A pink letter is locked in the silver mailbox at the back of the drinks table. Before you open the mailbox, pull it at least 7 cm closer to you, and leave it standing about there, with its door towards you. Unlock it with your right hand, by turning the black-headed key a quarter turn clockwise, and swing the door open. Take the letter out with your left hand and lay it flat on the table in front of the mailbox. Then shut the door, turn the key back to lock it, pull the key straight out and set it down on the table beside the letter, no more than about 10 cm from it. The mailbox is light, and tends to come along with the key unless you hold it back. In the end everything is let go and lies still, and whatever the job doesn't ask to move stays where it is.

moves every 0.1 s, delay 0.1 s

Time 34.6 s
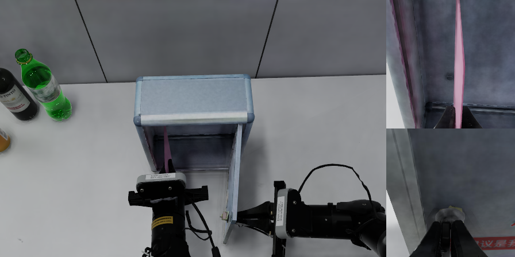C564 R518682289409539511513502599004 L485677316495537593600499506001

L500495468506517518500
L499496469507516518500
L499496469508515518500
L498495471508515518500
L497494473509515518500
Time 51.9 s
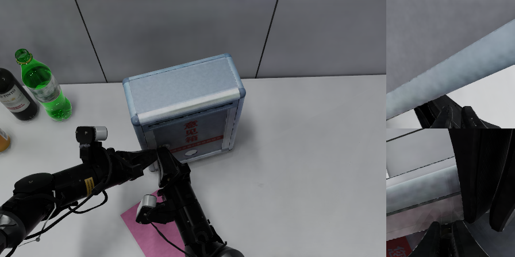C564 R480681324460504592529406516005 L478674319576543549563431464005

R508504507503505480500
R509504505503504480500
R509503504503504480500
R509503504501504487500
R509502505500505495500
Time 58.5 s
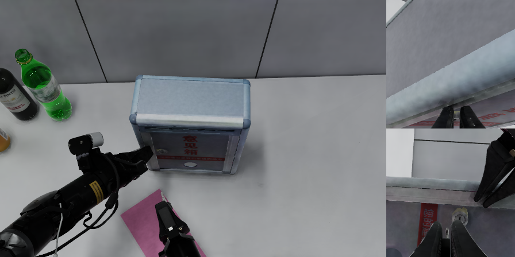C564 R481683296458512590493401510004 L476675322560544567570431483004

R509498507499505505497 L499496502
R509498507499505505497 L499497503
R509498507499505505497 L499496503
R509498507499505505497 L499496502
R509498507499505505497 L499496502
R508498507499504504497 L499496502
R507498506500503503497 L499497502
R504498504 L499497502
R503498503 L499497502
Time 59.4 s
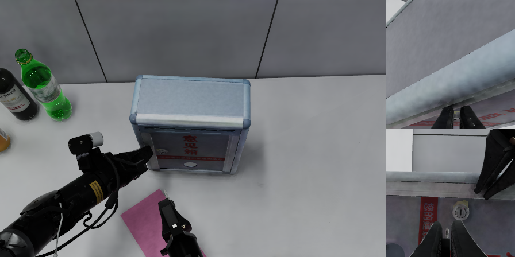C564 R483682297460512591496401511004 L476675322560544567570431483004

R502499502 L500497502
R502499502 L500497502
R502499502 L500497502
R502499502 L499497502
R508508500495498497497 L491495494
R513517498489494493497 L484493486
R517526495485490490497 L473490480503502503500
R516530493483488488497 L469489477506504505500
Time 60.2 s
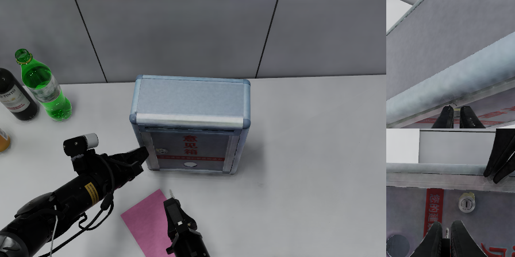C564 R486684298459518589493402517004 L472674320559544567571431483004

R515531491482487487497 L465488478508506507500
R514531490482487487497 L464488478510508509500
R515531490482487487497 L463488479510509510500
R516532489482487487497 L463489478511510511500
R516531489483488487497 L465490478510510511500
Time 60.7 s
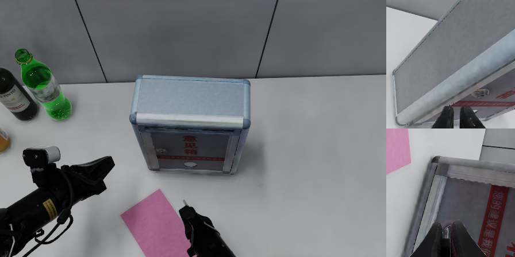C564 R493695295451544575474410536004 L456669314559543568576442471004

R515528489484489488497 L469491479509509510500
R512523490487491490497 L477493482507507508500
R510522492489492492497 L489496487504505504500
R507521493492494494497 L497498491502504502500
R506520495493495495497 L501500493
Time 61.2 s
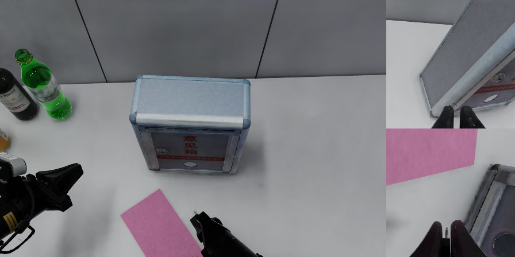C564 R498704293449563559459422547004 L445666309559543568579454460004

R505519495494495495497 L502500494
R504516496495496495497 L502499495
R502514497497498496497 L502499495
R501514498498499498497 L502499495
R501515499 L502499495
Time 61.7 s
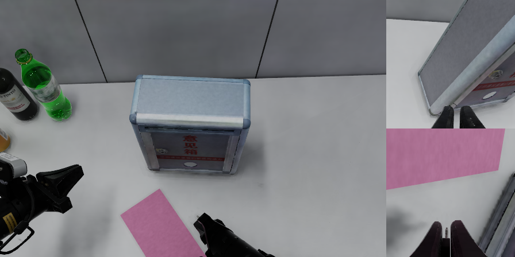C564 R500708292449567554454426549004 L445666308560543567579454459004

R500514500 L502499495
R500512500 L502499495
R501509499 L502500496
R500507499 L501501497
R501505499
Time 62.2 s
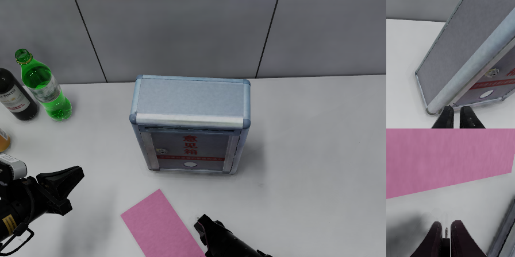C564 R500711292450568554454426550004 L446666308561543567578454458004

R501505499
R501505499
R501505499
R501505499
R501505499
R501504499
R500503499
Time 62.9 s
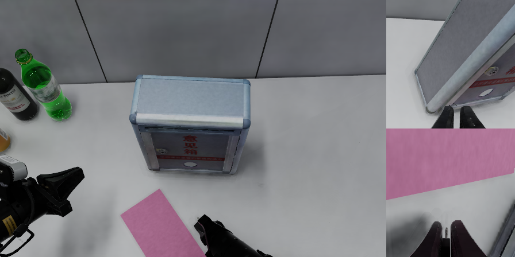C564 R500712292450568554454427550004 L446666307561543567578454458004

R500502499
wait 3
R500501500500500499521
R500501500500500499521
R500500500500499499515
hold
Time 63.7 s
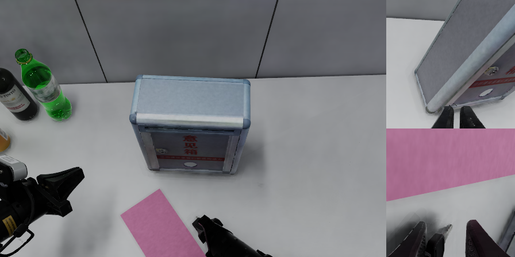C564 R500713291450568553453427550022 L446666307561543567578454458004

hold
hold
hold
R505500494
R511499488
R518495483
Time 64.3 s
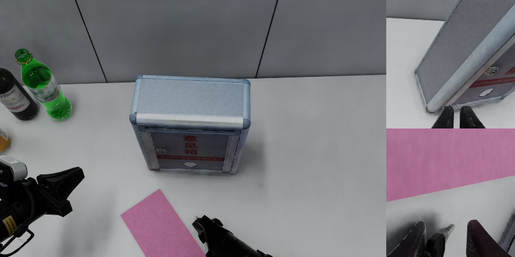C564 R500713291450569553453427550023 L446666307561543567578454458004

R522490482
R529477486
R535466489
R540459490
R542460488
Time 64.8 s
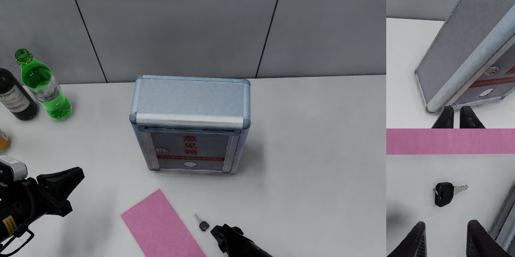C564 R512705286450568553453427549023 L446666307561543567578454458004

R543462487
R540466487
R530477489
R517490492
R508499494
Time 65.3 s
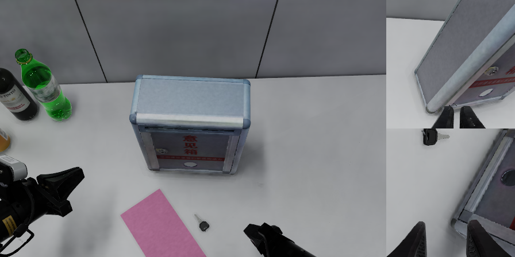C564 R526689283449567554453426548023 L446666307561543567578454458004

R504502496
R503502497
R502501497
R502501497
R501501497
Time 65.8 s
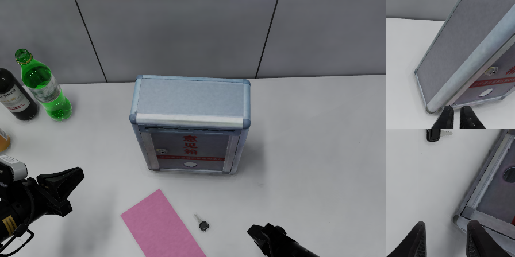C564 R527689283450568553452427549023 L446666307561543567578454458004

R501501497
R502501497
R501501497
R501501497
R502501497
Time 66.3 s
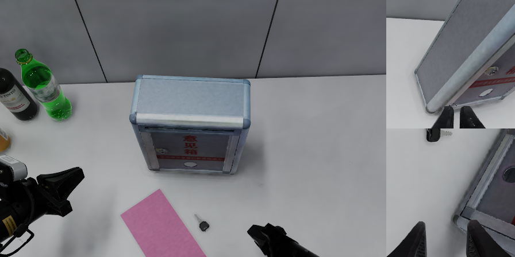C564 R527689283450568553452427549023 L446666307561543567578454458004

R502502497
R501501497
R501501497
R501502497
R501501497
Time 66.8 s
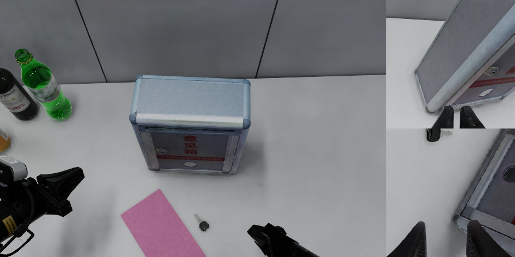C564 R527689283450568553452427549023 L446666307561543567578454458004

R501502497
R501501497
R501502497
R501501497
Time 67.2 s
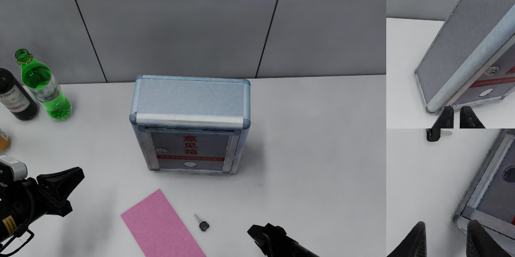C564 R527689283450568553452427549023 L446666307561543567578454458004

R501501497
R501502497
R501502497
R501501497
R501501497
R501502497
R501501497
R501502497
R501502497
R501501497
R501501497
R501502497
R501502497
R501501497
done
